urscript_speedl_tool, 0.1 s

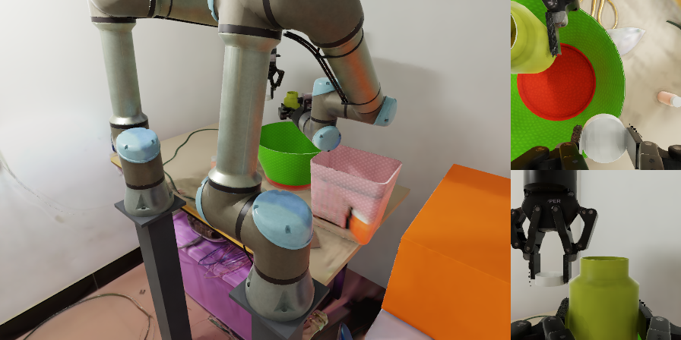R 131 341 1110, -23 0 97, 97 0 23, 61. L 38 320 1187, 0 100 -1, -99 0 -13, 45. Camera 670, 0 48 88, 100 0 0

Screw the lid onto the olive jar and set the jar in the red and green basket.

speedl(in_tool([0.000, 0.000, 0.000, 0.00, 0.00, 0.00]), a=5) # right
rq_move(195) # right
speedl(in_tool([0.126, -0.087, -0.168, 0.04, -0.01, -0.06]), a=5) # left
rq_move(241) # left
